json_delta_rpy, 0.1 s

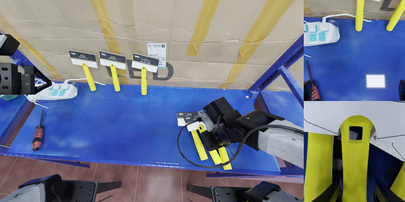R 197 -216 24, 13 2 -99, 36 -93 3, 36. L 273 352 279, 56 0 -83, 0 -100 0, 96. Camera 55 1 550, 52 3 -85, 3 -100 -1

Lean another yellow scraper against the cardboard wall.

{"right": {"position": {"x": -0.3, "y": 0.6, "z": 0.2}}, "left": {"grip": 0.98}}
